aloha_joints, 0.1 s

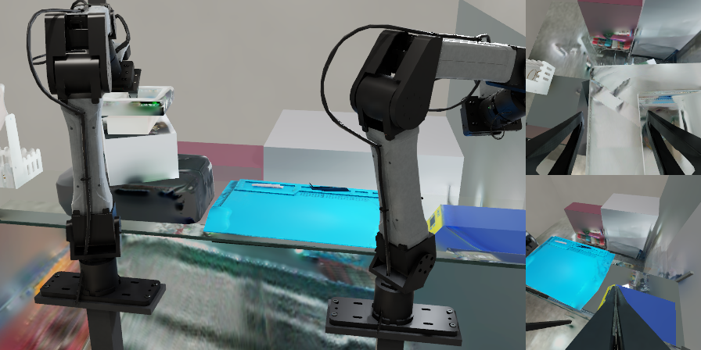R joints -48 76 68 -49 -52 -50, 302 -387 259, 81 28 -52, 32 -95 -1, 0. L joints 18 94 93 -52 6 8, 412 369 257, 61 9 -79, 15 -99 0, 77. Camera -841 -181 580, 92 16 -36, 17 -99 0
[0.321, 1.633, 1.620, -0.902, 0.106, 0.134, 0.79, -0.842, 1.330, 1.185, -0.853, -0.914, -0.878, 0.00]

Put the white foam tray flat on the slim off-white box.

[0.320, 1.679, 1.748, -0.981, 0.106, 0.134, 0.80, -0.842, 1.330, 1.185, -0.853, -0.914, -0.878, 0.00]
